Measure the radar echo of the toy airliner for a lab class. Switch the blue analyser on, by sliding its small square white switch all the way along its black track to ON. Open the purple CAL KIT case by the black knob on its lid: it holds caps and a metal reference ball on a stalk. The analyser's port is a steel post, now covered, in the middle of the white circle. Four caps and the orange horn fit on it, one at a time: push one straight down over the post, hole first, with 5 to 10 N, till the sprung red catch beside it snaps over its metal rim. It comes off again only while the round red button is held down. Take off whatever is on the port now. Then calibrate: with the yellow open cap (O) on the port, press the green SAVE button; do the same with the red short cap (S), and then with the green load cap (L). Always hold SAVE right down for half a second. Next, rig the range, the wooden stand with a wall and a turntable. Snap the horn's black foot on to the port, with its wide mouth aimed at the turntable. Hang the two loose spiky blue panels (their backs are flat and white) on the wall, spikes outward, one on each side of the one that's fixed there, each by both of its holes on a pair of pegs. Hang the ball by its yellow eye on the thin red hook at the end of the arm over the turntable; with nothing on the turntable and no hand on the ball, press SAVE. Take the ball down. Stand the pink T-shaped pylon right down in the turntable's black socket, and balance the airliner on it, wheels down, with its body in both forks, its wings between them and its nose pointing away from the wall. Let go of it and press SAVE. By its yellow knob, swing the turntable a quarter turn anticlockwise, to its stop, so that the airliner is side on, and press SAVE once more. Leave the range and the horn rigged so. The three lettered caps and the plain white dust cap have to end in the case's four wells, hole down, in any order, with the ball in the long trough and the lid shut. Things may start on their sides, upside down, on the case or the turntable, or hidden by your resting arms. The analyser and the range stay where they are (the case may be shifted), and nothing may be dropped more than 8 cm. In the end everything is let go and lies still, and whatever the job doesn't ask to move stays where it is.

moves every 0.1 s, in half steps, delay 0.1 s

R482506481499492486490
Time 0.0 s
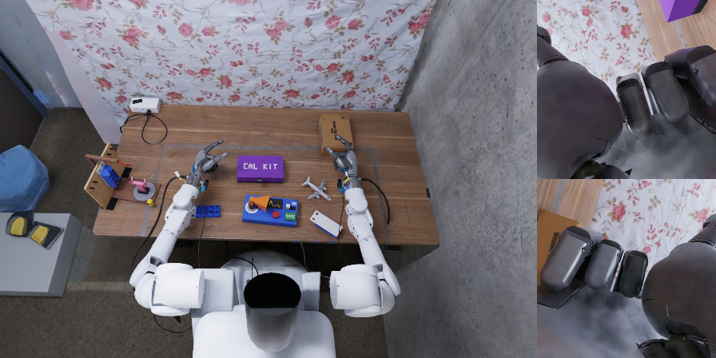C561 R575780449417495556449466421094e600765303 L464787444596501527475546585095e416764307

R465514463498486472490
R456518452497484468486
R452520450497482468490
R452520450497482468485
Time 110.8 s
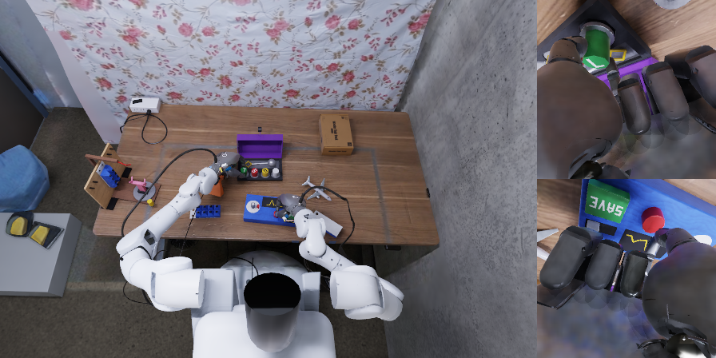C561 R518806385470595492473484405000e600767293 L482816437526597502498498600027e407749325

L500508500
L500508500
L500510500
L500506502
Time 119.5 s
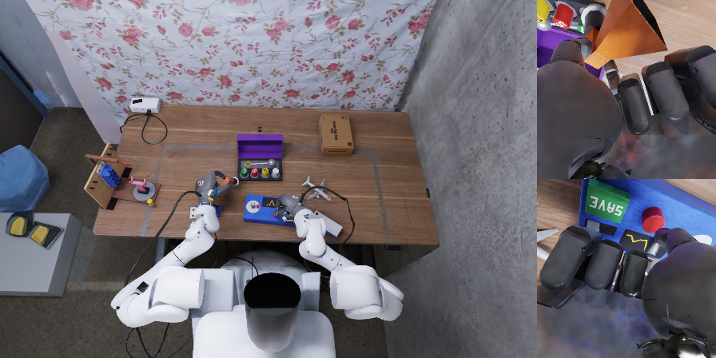C561 R518806385470595492473484405000e600767293 L467798414542584534434502575017e407761287

L534476477494536521490
L534476477494536519490
L534476477494536519490
L534478477494536519490
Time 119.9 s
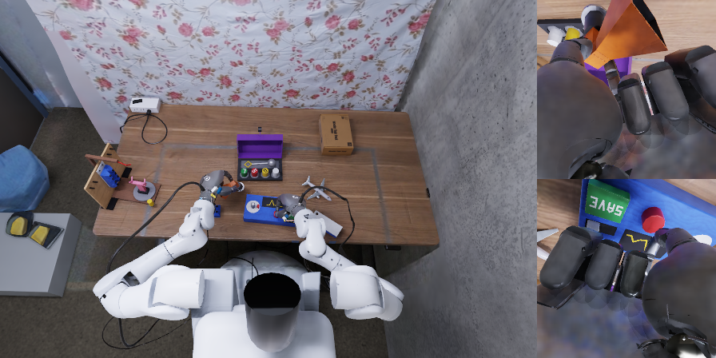C561 R518806385470595492473484405000e600767293 L475794408536592517457500590017e396749295

L534476479496536520490
L532476479496534520490
L534476477494534519490
L534478477494536519490
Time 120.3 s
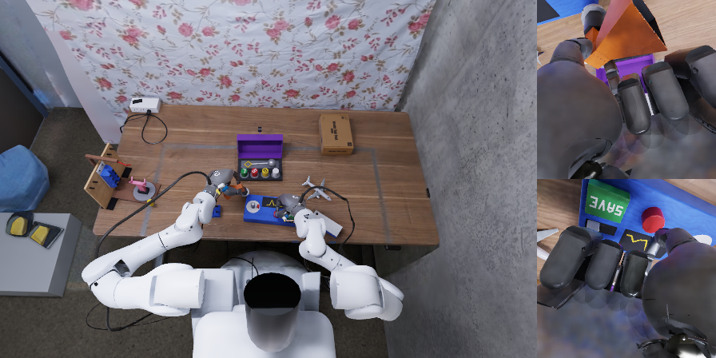C561 R518806385470595492473484405000e600767293 L481791402526596504480501598017e391740303

L534476479494536519490
L535476481494534519490
L521482492497520510490
L519484492499518508490
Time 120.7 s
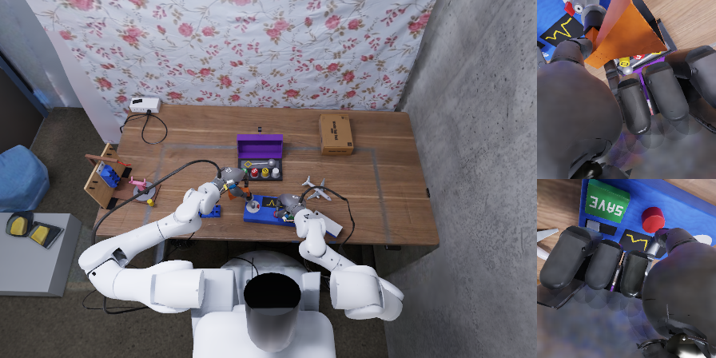C561 R518806385470595492473484405000e600767293 L488787398514599494503505600017e390734310

L521490486495522510490
L523486488497522510490
L514488499500512506490
L508502499500506504490
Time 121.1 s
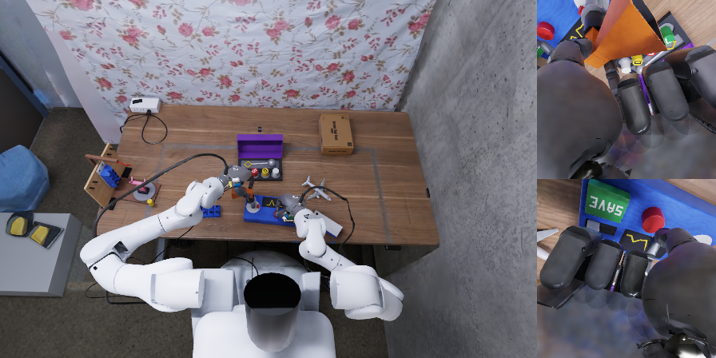C561 R518806385470595492473484405000e600767293 L491785395507599490515509598017e390733315

L506512498498506502490
L508516495498506502490
L508514497498504502490
L508514495498506502490
